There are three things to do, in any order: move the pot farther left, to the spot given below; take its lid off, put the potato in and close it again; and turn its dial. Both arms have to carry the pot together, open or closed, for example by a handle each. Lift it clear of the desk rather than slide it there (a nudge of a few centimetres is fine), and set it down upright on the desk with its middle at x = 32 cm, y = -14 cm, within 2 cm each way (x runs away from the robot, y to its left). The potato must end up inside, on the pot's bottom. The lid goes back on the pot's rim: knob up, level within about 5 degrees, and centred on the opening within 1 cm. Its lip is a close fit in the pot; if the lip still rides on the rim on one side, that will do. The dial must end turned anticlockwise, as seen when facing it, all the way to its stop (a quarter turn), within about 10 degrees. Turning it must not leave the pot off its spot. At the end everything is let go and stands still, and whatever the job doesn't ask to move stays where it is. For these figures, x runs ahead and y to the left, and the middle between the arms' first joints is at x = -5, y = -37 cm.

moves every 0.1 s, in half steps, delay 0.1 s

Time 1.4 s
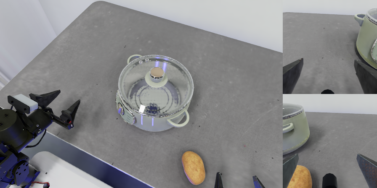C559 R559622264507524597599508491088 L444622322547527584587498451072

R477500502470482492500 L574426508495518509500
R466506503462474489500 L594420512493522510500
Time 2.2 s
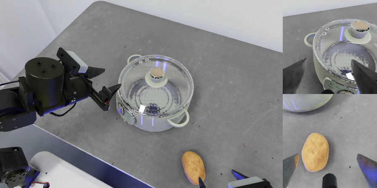C559 R547628265486574566597499523088 L485601326566546560567502425071

R475524498460476490500 L617492505488526512500
R483516497472484493500 L585496503492520510500
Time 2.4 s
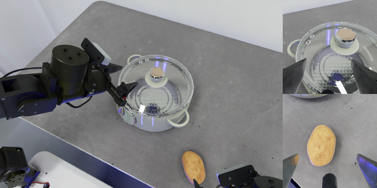C559 R544631265483583553595499530088 L497600327568551552560500420071

R488508499484490494500 L555500501493516508500
R494500501492494497500 L524504500496508506500
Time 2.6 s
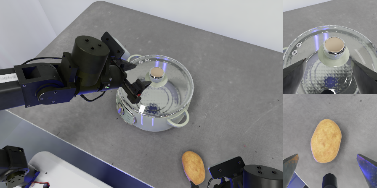C559 R543633264483586547594500534088 L502600327569554548556500417071

R497496503 L511504499
R499494503 L504504500
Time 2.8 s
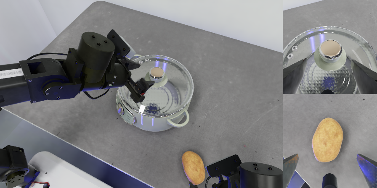C559 R543633264483587546594500535088 L503600326570555546555500417071

R499494503 L505504502
R499494503 L503502503
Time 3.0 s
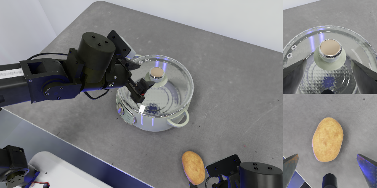C559 R543633264483587546594500535088 L503600327570555546555500417071

R499494503
R499496503
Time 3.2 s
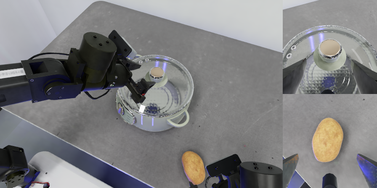C559 R543632264483587546594499535088 L504600327569555546555500417071

hold
hold
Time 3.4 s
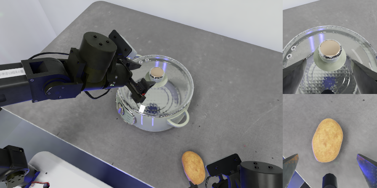C559 R543632264483587546594499535088 L504600327569555546555500417071

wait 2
R497506503500506500500 L505504502
R495514509500512500500 L511506506
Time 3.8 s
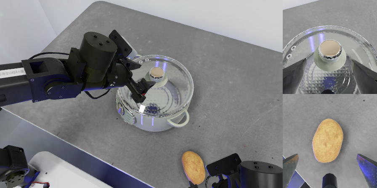C559 R543632265483587546594500535088 L504600327569556546555500417071

R495536522502524499500 L522512514
R492554530500532500500 L531516519
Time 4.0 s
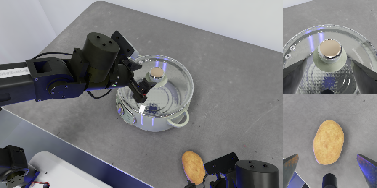C559 R542635266485587547595499531088 L506602328569556546555500417071

R493560538502524499500 L534518522
R497558541504514500500 L534518522502500495500
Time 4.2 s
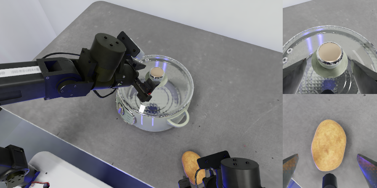C559 R540641269489588546597500523088 L509604330569557546555500417071

R500544533504506500500 L527510516
R498530525 L521506512
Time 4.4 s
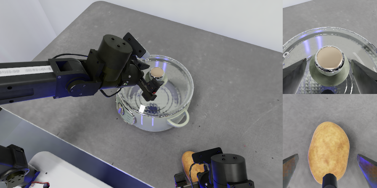C559 R540646272489588547597500522088 L511606332569556546555500417071

R501516513504504498460 L511500506501500497460
R503508503502504499460 L505498502501500497460
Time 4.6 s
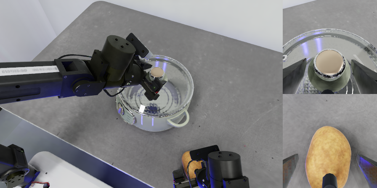C559 R540648273489587548598500522074 L512607332570555546555500417057

R503504501500502500460 L503496501499500498460
R504504498499502498460 L503496501500500500460
